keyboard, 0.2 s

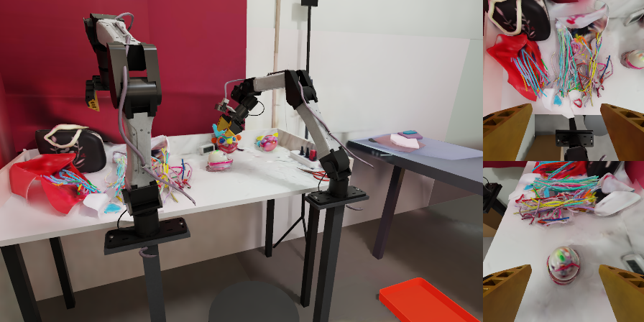R -74 285 1183, -66 69 -29, -39 1 92, 94. L -388 137 889, -18 88 43, 93 1 36, 94. Camera 452, 0 33 94, 100 -1 0

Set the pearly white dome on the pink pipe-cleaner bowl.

R> d1
